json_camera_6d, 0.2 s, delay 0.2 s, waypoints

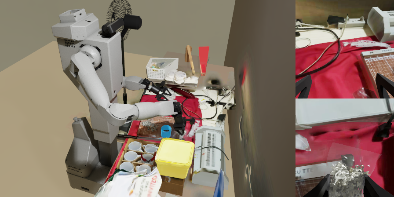R 238 230 1819, 30 83 47, -32 55 -77, 43. L 164 -10 2092, 87 49 -9, -36 50 -79, 89. Camera 1336, 0 -83 -56
{"right": {"position": [0.238, 0.230, 1.819], "rotation": [0.898, -0.080, -0.433, -0.322, 0.552, -0.769], "gripper": 0.043}, "left": {"position": [0.164, -0.010, 2.092], "rotation": [0.345, -0.715, -0.608, -0.362, 0.496, -0.789], "gripper": 0.089}}

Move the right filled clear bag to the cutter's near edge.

{"right": {"position": [0.233, 0.178, 1.846], "rotation": [0.907, -0.130, -0.400, -0.251, 0.596, -0.762], "gripper": 0.000}, "left": {"position": [0.164, -0.010, 2.092], "rotation": [0.345, -0.715, -0.608, -0.362, 0.496, -0.789], "gripper": 0.089}}
